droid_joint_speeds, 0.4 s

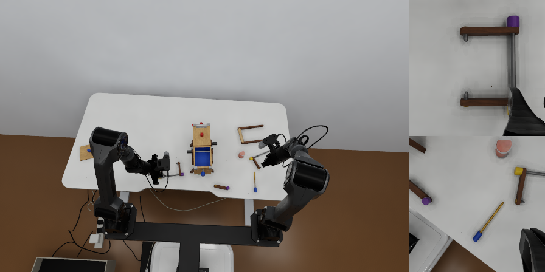R joints -15 94 -42 25 40 -70, 273 -318 191, 14 25 -96, 57 -81 -13, 0. L joints -12 117 -25 64 -25 5, 229 165 71, 7 -38 -92, -98 -19 1, 27. Camera -146 -27 1200, 47 0 -89, 5 -100 2

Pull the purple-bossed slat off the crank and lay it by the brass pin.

[0.00, 0.00, 0.00, 0.00, 0.00, -0.01, 1.00, -0.05, 0.14, -0.04, -0.23, -0.05, 0.21, 0.73]
